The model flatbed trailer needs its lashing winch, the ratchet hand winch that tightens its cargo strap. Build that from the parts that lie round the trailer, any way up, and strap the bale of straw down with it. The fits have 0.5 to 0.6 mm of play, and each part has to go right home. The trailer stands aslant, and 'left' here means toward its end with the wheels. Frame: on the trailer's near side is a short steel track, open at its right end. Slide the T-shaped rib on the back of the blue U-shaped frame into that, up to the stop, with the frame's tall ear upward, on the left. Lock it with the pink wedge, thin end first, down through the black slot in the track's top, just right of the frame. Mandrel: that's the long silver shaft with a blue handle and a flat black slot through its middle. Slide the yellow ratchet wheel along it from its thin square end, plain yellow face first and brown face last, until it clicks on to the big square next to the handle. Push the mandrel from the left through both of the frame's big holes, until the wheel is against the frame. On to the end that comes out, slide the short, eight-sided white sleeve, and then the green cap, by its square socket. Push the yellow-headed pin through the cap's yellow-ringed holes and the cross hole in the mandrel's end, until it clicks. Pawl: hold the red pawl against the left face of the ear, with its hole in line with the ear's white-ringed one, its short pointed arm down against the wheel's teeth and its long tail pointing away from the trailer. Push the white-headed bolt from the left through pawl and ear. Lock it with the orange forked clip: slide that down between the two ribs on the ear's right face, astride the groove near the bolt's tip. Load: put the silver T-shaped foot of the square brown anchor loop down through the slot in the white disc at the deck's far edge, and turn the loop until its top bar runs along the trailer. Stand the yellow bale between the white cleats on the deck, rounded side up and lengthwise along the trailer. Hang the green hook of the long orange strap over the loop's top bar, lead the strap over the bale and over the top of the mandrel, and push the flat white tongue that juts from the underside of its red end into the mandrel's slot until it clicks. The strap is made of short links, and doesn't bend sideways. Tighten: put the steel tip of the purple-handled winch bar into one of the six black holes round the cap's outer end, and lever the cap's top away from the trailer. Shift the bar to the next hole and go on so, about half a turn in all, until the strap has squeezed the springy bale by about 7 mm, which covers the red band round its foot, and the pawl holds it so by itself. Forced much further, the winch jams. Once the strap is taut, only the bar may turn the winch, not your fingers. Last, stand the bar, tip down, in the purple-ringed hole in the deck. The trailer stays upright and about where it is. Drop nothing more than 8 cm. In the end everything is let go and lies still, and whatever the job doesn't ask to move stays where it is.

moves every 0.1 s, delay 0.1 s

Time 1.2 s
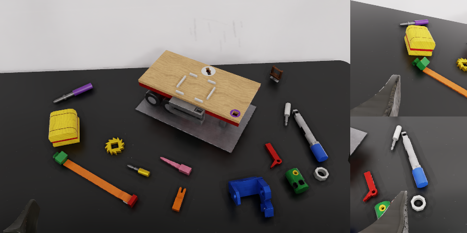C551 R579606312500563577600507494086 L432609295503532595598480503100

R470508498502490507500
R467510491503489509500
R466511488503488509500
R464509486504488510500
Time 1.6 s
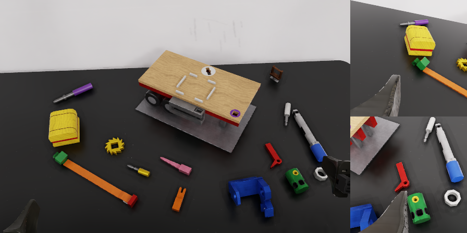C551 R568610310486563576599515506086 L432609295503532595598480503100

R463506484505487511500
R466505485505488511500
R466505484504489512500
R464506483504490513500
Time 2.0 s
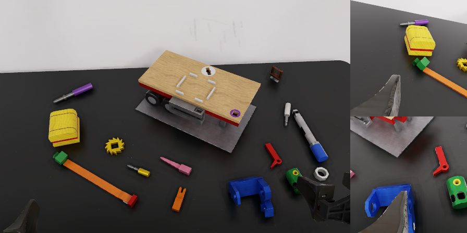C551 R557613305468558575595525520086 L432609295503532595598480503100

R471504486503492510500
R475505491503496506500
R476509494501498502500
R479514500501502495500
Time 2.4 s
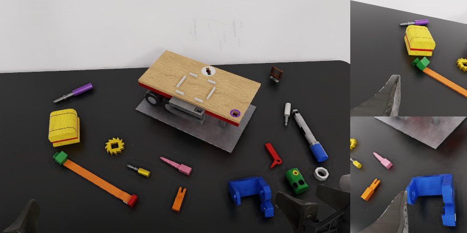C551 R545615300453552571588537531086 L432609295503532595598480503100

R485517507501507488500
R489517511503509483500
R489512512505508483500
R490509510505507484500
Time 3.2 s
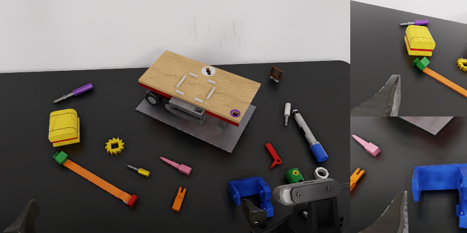C551 R538625303476560576597512521086 L432609295503532595598480503100

R494504503504503491500
R495503503503502493500
R496503503503502493500
R496503503503502493500
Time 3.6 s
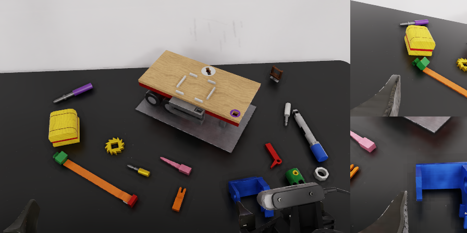C551 R537626303483560578598504519086 L432609295503532595598480503100

R497502502503501495500
R498500502502501497500
R499498502
R499498502
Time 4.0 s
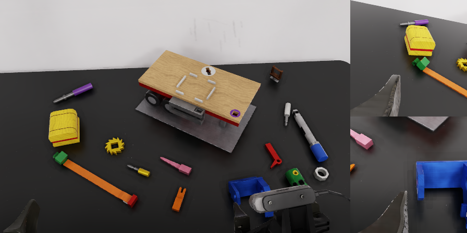C551 R536627303486560579598500517086 L432609295503532595598480503100

R499498502
R499498502
R499498502
hold
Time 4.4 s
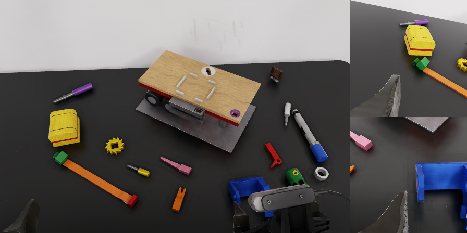C551 R536627303486559579598500517086 L432609295503532595598480503100

hold
hold
hold
R500503503
R499506506
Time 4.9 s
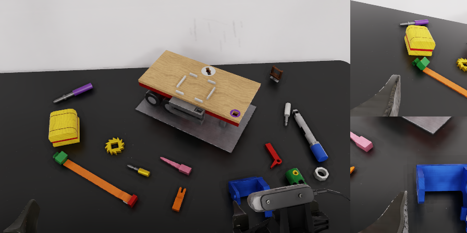C551 R536627304487559579598499518086 L432609295503532595598480503100

R497511511501499501500
R496514515
R496511512
R496510510
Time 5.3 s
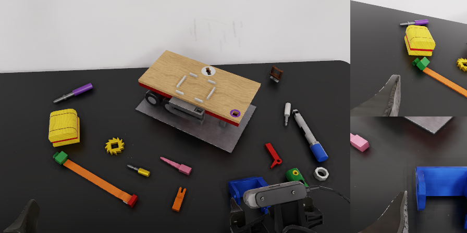C551 R536631307486558580598498518086 L432609295503532595598480503100

R497510509
R497509509
R497508508
R497507507
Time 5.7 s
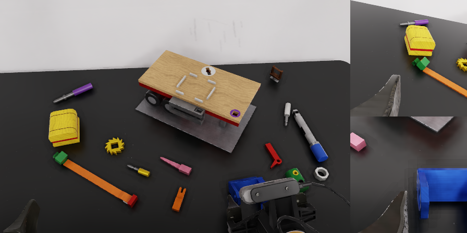C551 R535634310486559580598498519086 L432609295503532595598480503100

R498506507
R498505506
R499504506
R499504506
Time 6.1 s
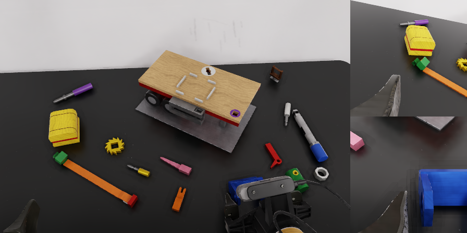C551 R535636312486559580598498519086 L432609295503532595598480503100

R499502504
R499501503
hold
hold
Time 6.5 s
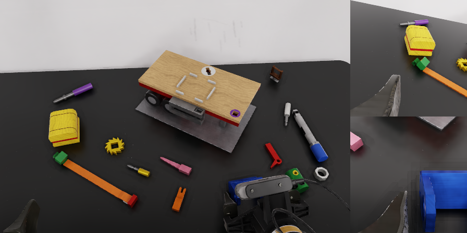C551 R534637313486559580598498519086 L432609295503532595598480503100

hold
hold
R500499501501500501460
R500499500500500501460
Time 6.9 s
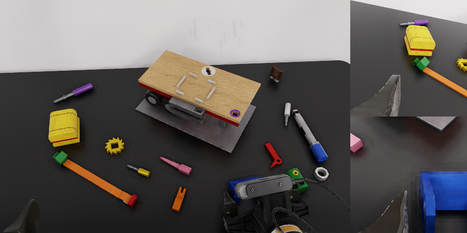C551 R534637313486559580598499519072 L432609295503532595598480503100

R500500500500500501460
R501500499500500500460
R501500499500500500460
R501500499500500500460
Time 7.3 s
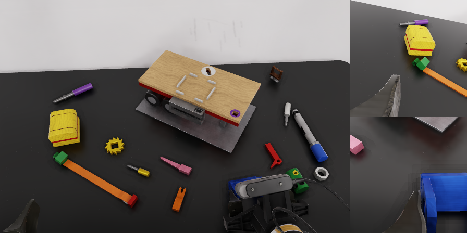C551 R534637313485558580598499519066 L432609295503532595598480503100

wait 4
R501497499
R501494499
R500488499498500501490
R499483500497500503490
R494482498494499508490
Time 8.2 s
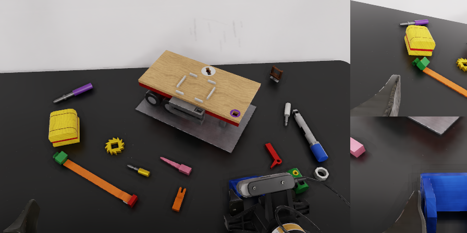C551 R534634312484559579598501519066 L432609295503532595598480503100

R490482498492498512490
R484484496489496515490
R479485494487494516490
R474484492486492517490
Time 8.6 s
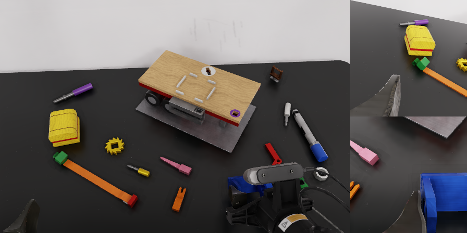C551 R532630311475565572597517519066 L432609295503532595598480503100

R471481491485491517490
R470480489484489514490
R469480487484488511490
R472482487483487506490
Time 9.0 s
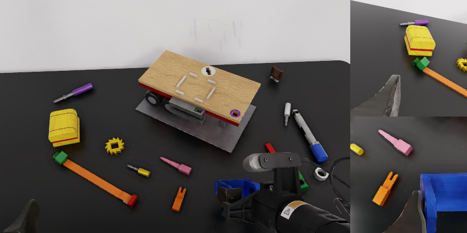C551 R524626307458572556591536522066 L432609295503532595598480503100

R474484487483486503490
R479487489483486497490
R483490490483487493490
R490496494484490488490
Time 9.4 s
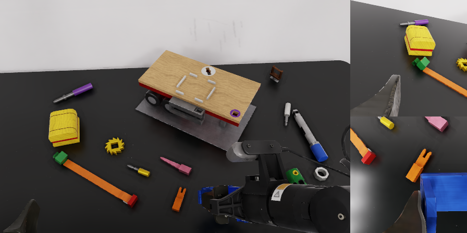C551 R517623303451580534587542527066 L432609295503532595598480503100

R496502498485491484490
R500505501486492482490
R502506503486493482490
R504507506488494481490
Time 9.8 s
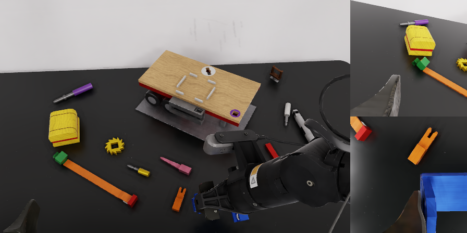C551 R516625302465592516591530529066 L432609295503532595598480503100

R505508507489495480490
R506509510491496479490
R506510510491497478490
R505511509493498482490
